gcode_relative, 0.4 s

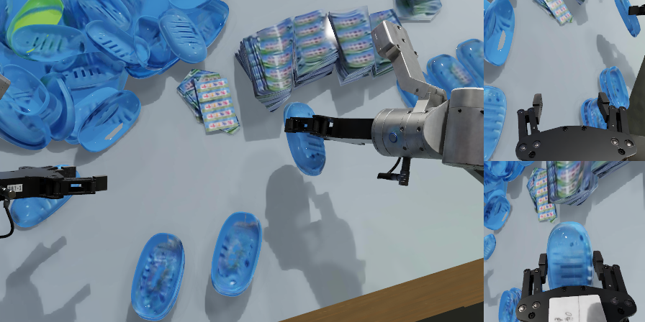R 490 -147 96, 57 42 -70, -10 -82 -57, 56. L 499 167 112, 16 -78 -60, -63 -55 55, 69. Camera 119 64 816, 44 -13 -89, -28 -96 0

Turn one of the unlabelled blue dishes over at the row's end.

T1 G91 G1 X14.4 Y-16.1 Z-16.4 A-14.9 B2.4 C-0.8 S16.0
T2 G91 G1 X18.4 Y45.3 Z-12.6 A13.5 B-7.0 C-7.2 S69.8
